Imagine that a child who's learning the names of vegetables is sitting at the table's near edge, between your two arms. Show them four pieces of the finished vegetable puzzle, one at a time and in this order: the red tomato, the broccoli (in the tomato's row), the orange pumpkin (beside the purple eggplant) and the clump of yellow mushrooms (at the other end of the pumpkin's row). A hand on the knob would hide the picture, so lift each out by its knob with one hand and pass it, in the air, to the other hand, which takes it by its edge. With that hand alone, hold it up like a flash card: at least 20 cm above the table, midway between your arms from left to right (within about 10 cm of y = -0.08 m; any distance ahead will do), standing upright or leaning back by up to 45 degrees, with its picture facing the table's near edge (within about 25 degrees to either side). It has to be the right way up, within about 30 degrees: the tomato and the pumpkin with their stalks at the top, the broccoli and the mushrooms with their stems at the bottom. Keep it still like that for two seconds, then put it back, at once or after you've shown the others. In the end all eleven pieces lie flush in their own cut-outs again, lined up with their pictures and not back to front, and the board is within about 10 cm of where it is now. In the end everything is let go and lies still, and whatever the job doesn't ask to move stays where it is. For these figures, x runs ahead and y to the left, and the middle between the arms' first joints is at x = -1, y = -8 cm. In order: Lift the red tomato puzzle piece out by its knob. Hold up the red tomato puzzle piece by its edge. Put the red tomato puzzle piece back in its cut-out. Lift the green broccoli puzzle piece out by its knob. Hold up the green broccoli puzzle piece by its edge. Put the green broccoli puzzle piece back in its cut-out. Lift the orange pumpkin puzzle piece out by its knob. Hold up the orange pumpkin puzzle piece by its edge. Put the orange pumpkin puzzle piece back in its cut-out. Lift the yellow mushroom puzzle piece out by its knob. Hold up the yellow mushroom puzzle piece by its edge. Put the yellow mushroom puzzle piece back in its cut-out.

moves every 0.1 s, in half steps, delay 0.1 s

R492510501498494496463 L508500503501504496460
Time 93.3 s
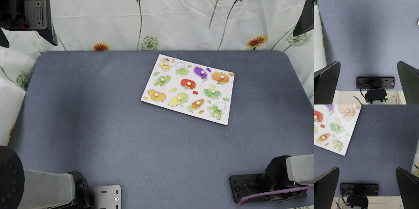C560 R588564332496587549600501507087 L444565322496589546600500508087

R485520504495490494463 L516502505503510490460
R466540510491480489479 L535504510507518480460
R457552515490472483500 L551506515508526471471
R463546517493474482500 L548504513509524474478
R466548520496474482500 L552500513513526472493
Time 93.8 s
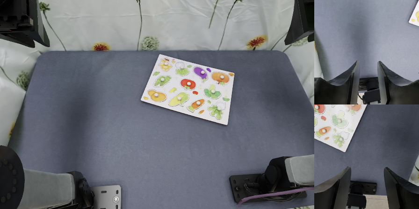C560 R582571332494591542598498519050 L448567323506588547600492501023

R465550524496474482500 L557498517514528471500
R465550521495476484500 L554496514514528471500
R461552523493474482500 L559490514517528470500
R460556525493472482500 L564492514518530469500
R462552522493474482500 L561492512517528470500
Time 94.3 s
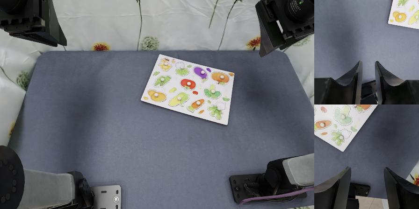C560 R573582334494594535593492537050 L456569326527584548596476487019

R459558522492472484500 L563488511520530470500
R458558524492470484500 L568484512524530468500
R461554519493472485500 L565484510522528469500
R459558519492470487500 L569480511525530469500
R457560518491468486500 L573476511526532467500
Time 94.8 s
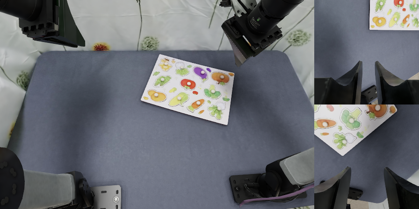C560 R564593337496596527583489555050 L464572329546574548589462474019

R461554519492470487500 L569476508525530469500
R458560517489468487500 L569476508525530469500
R457562515489466487500 L573474509528530466500
R461556513491470489500 L568474505525530469500
R458560514488468489500 L570472506526530467500
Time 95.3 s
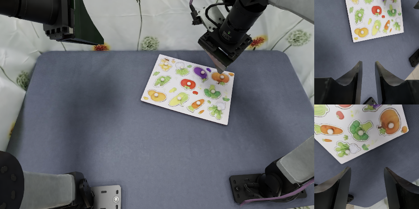C560 R554605341497598519569489571050 L474573332565561546576451459019

R455562514488466489500 L571470507529528464500
R458556514489468492500 L565474505525526466500
R451554516490466493500 L566470504526526464500
R447548521491464496500 L567464507529528464500
R449540522492468497500 L562466503525526466500
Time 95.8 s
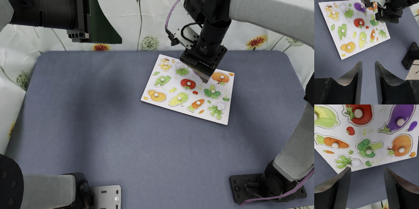C560 R546618342500600509553492584050 L484575336579544542561444444019

R453540517491468499500 L562464503526526464500
R462536512490470500500 L558464502525524466500
R466532510490472500500 L554466500524524468500
R471526506492478501500 L546460499522520474500
R476520502493484502500 L540458497523520475500
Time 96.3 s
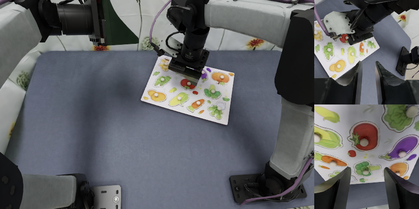C560 R540627346501600505537495593050 L493577338589526537545441433019

R481514499495488504500 L536462494520518475500
R483512500495490504500 L533466492518518479500
R484512498493492502500 L531466491517518480500
R486516495492492501500 L530466492519518481500
R486512495494494501500 L523476492513514485500
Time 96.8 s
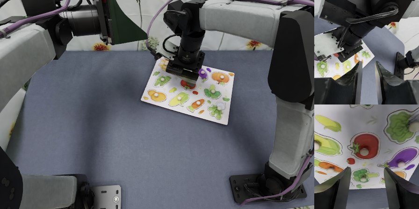C560 R538630347500600504532496595050 L498575340594512533533442425019

R486506495496494502500 L522482494511514485500
R488506496496496502500 L522486496509514487500
R490506493494496501500 L519492494507512490500
R493504492494496501500 L513492492505510494500
R491504491494496501500 L509490491504508495500
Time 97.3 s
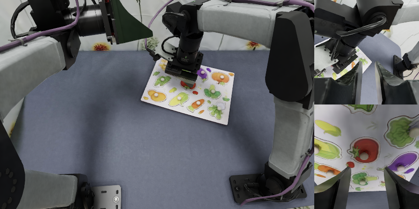C560 R538631347500600504531496595050 L501573340596503529526445421019

R493504490494498501500 L509494491501508498500
R493504490493498500500 L508502493498506499500
R494504491493498500500 L508504493498506499500
R498502493 L506504495
R500496493 L504504495
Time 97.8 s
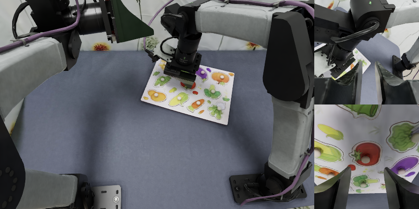C560 R536632347499600503530497595050 L501572340596501526523446419019

R502494494 L502502497
R504496495
R504498495
R502498497
hold
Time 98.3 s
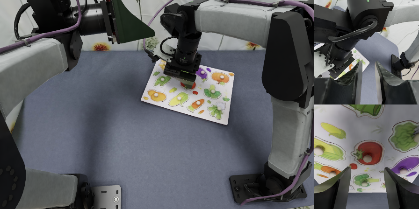C560 R536632346500600501530499595050 L502572339597501525522446419019

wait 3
R498506503
R494512505
R492516507
R492522507
R493522510
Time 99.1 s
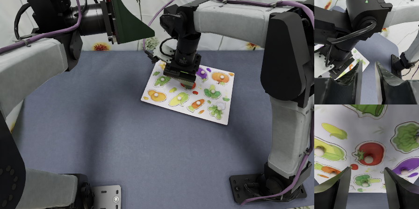C560 R536633346500600500530500595050 L502572339597501525522446419019

R492522511
R492522511
R492520511
R493518510
R495516506
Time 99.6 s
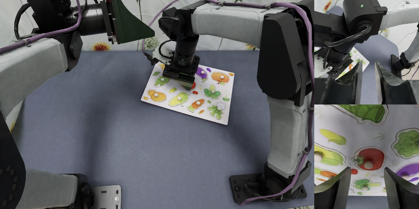C560 R536635346501600500530500595050 L502572339597501525522446419019

R496516505
R496516505
R498514503
R499514502
R501512498
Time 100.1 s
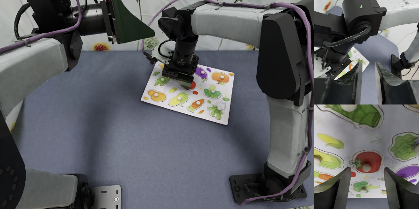C560 R535636348500600501530499595050 L502572339597501525522446419019

R502508497
R501504498
hold
hold
hold
R503500500498500499460
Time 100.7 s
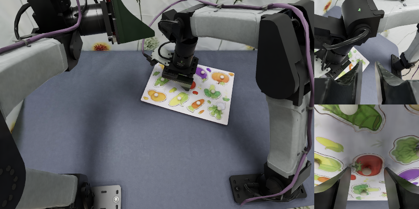C560 R535637347500600501530499596051 L502572339597501525522446419019

R500500500498500499460
R500498500498500499466
R500496500500500500487
R500496500500500500488
R500496500500500500489
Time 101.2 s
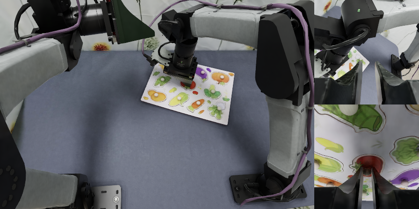C560 R535637347500600501530499596013 L502572339597501525522446419019

R500496500498500499489
R499488502502500501490
R499480504503500502490
R498472506506500505490
R497464508508500506490
R497456508508500506490
R497448508508500506490
R495440506509502504490
R495432506511506505490
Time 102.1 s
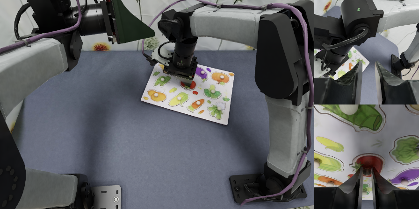C560 R535636347500600500530500596013 L502572339597501525522446419019

R495430504514518508490
R496428502519530509490
R493422502522542511490
R494420501525548513490
R494424501525554513490
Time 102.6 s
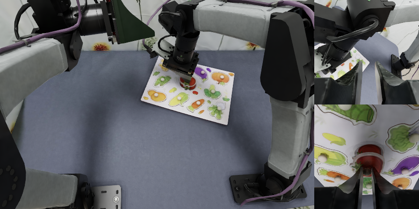C560 R534630347497600505542497591013 L502572339597501525522446419019

R497428500525556513490
R498434503527556514490
R496436505528556516490
R495434506529558518490
R493432510530558520490
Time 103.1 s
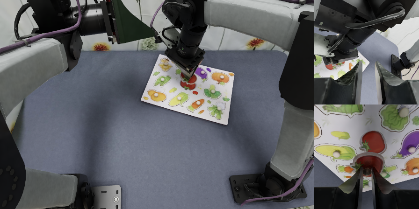C560 R532622345495599514569493572013 L502572339597501525522446419019

R492432511529558521490
R493434512529556521490
R493434512530556524490
R495434511528556526490
R493432512530556527490
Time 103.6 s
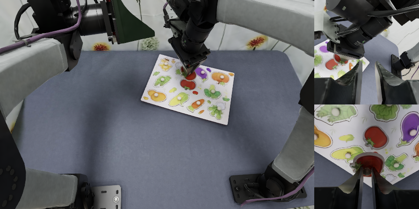C560 R531615344492597525589495546013 L502572339597501525522446419019

R492430514529556528490
R491432513530556530490
R492432514529556531490
R492432514529556531490
R493430517530554534490
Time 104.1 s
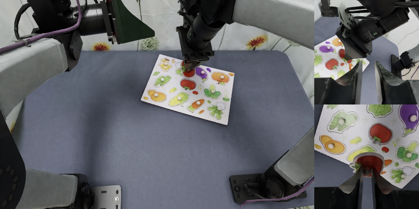C560 R529608342490593535599505516013 L502572339597501525522446419019

R493430517530554534490
R494428515530554537490
R493426517529554538490
R493426517531552540490
R491426519529552541490
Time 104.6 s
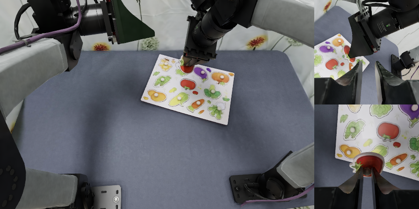C560 R527601342488588546597520487013 L502572339597501525522446419019

R493426517529552541490
R493424520530550544490
R494422518530550544490
R494422518529550546490
R493420520529550548490
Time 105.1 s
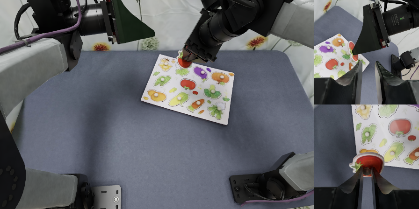C560 R525594341485582556584540464013 L502572339597501525522446419019

R494420518529548548490
R496420519528548550490
R496416519530548551490
R497416518528546553490
R497414518530546554490 L506500502
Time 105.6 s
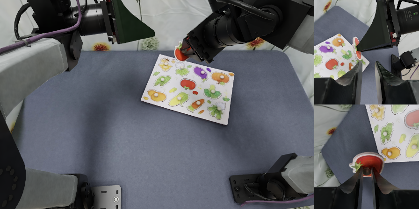C560 R523587341483575565562559448013 L502572339597501525522446419019

R498414516530544554490 L512500504
R501424518527534544490 L512500504
R503430520525530538490 L514500508
R505434521524526535490 L516500512
R505438516524524532490 L518500516
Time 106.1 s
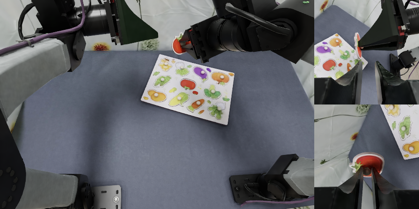C560 R522581341482567572538572442013 L504572338597501523520446418019

R507438515522522531490 L517500517
R507438515523520529490 L513500519497494500500
R505438514524518528490 L512500521500494500500
R507440510523518526490 L514498522
R507442510522514524490 L509496521
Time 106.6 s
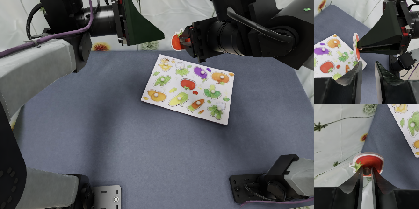C560 R521579341481564574525576440013 L508573338597501523520445419019

R509442514522512521490 L505494521
R511448513520510517490 L501490518
R509448511519510514490 L500490517
R509450511521508513490 L500490517
R509450511521508513490 L500490517
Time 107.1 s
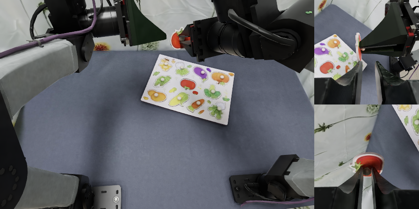C560 R521578341481563576520578441013 L508573339597502523520444420019

R507456510519506511490 L501490516
R503466510513504509490 L500492510
R500484507506504505490 L501496506
R498496506
hold
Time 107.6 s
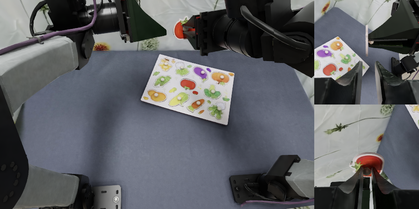C560 R522572343481555581514584447013 L509572341597501525522445419019

hold
R497504500
R497504500
R498504499
R498504499
R498504499
R498504499
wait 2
L506500502
L514500505500502500500
L519500509
L520500510
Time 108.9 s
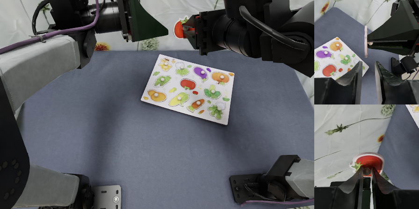C560 R522572343481555582514584447013 L510572341597501524521445419019

L517500510
L512500507
L511500508
L512502507
L512502507
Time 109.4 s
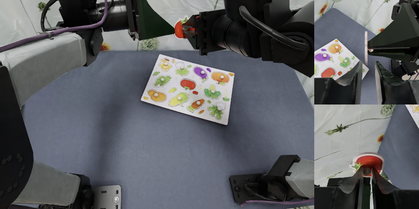C560 R522572343481555581514584447013 L513572342597501523520445419019

L511502505
L507500508
L504498505
L502498504
hold
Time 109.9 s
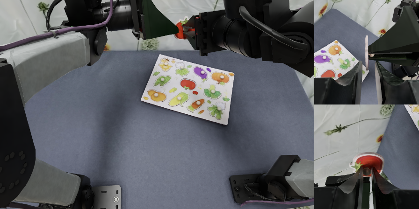C560 R522572343481555581514583447013 L515572343597501524520445419019

hold
hold
L499500502500500500494
L499500502500500500494
L499500502500500500490
L499502502500500500492
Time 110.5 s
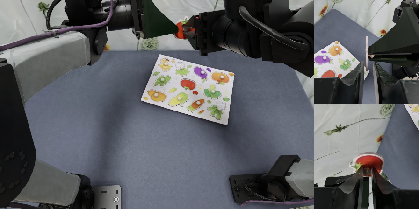C560 R522572343481555581514583447013 L516572343597501524521445419012

L499502502500500500494
L498500499500502500495
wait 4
L498500499500500500504
hold
hold
hold
R499498502502498501520
R499498502502498501520
